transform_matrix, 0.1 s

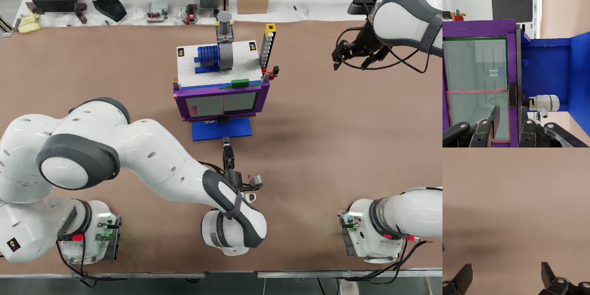R 444 -388 331, 0 0 -100, 2 -100 0, 84. L 243 12 196, 99 11 1, 1 0 -100, 28. Camera -51 23 935, 35 0 -94, 0 -100 -1
right matrix: 1.000 0.015 0.000 0.444 0.015 -1.000 0.002 -0.388 0.000 -0.002 -1.000 0.331; gripper: 0.084
left matrix: 0.112 0.007 0.994 0.243 -0.994 0.000 0.112 0.012 0.001 -1.000 0.007 0.196; gripper: 0.028

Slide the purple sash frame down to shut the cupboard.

right matrix: 1.000 0.016 0.001 0.444 0.016 -1.000 0.002 -0.388 0.001 -0.002 -1.000 0.331
left matrix: 0.107 0.008 0.994 0.242 -0.994 0.002 0.107 0.012 -0.002 -1.000 0.009 0.198; gripper: 0.027
